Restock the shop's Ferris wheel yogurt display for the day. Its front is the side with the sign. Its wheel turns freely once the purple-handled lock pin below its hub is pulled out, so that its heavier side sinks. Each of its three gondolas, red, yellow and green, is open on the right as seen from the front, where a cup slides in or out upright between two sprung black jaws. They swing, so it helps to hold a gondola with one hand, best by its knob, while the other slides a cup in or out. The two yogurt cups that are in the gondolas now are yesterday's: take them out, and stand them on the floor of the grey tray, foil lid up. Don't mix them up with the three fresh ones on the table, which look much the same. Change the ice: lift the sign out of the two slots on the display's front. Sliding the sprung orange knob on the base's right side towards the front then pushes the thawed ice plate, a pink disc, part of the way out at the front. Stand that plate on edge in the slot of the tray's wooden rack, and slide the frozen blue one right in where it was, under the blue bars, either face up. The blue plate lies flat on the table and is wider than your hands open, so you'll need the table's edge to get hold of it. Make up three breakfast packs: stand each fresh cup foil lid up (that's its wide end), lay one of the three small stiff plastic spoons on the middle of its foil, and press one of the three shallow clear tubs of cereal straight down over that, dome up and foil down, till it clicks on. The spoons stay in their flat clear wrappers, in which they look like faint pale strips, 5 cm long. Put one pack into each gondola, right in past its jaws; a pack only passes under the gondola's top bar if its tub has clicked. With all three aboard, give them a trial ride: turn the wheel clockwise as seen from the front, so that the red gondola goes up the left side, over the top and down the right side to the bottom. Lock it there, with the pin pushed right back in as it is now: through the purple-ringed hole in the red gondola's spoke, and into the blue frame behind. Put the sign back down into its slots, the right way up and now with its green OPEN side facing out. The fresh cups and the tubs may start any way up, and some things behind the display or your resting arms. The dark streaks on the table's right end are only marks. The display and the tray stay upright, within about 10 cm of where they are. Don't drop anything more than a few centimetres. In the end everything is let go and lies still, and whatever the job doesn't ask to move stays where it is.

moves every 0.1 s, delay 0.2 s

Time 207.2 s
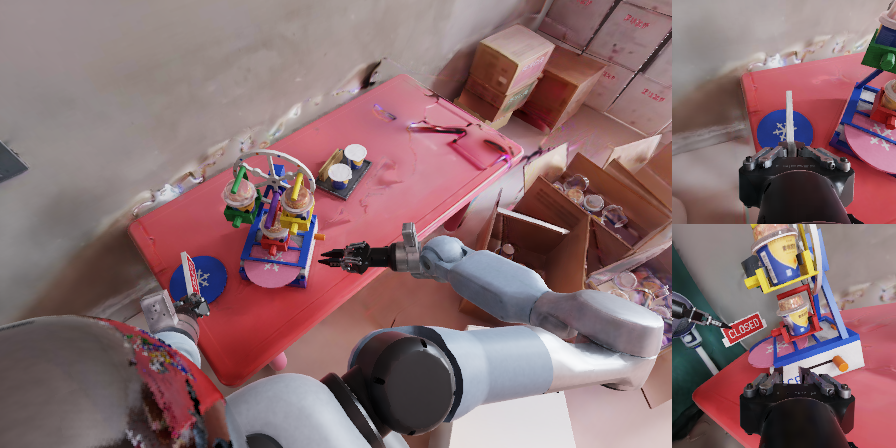C556 R489704356404525513522537590024e602636284 L418692326473571565592500539011e365591254

R499496492485505510500
R498496492485504510500
R498496492485504510500
R499495492486505510500
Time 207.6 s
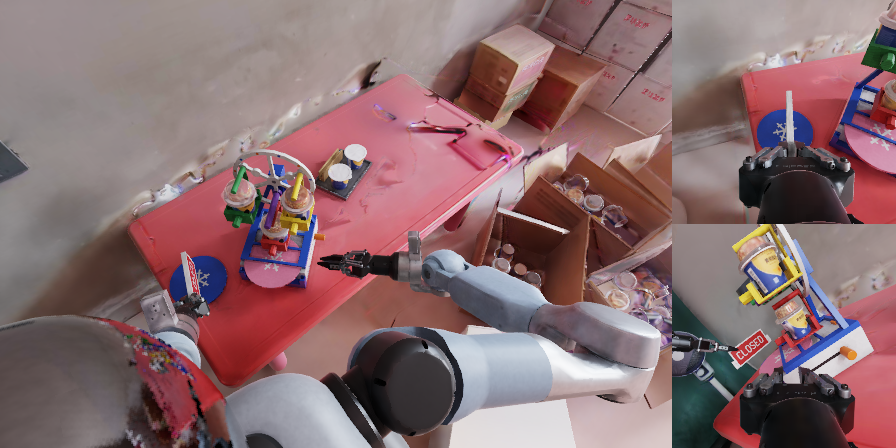C556 R488702353402514516521559578024e602639280 L418692326473571565592500539011e365591254

R499495491485505510500
R498494490485505511500
R497494491486505511500
R497495491485504510500
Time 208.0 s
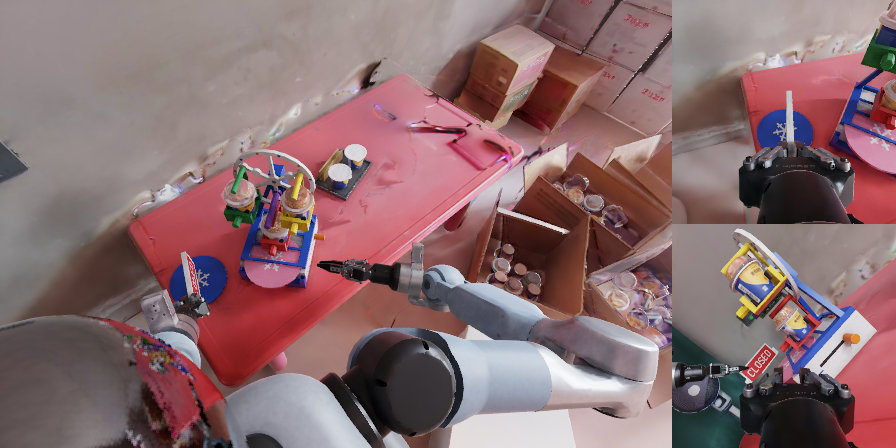C556 R488700350402504521516577562024e602642276 L418692326473571565592500539011e365591254

R497494491485504510500
R497493490485504510500
R498494489485505511500
R498494491486505511500
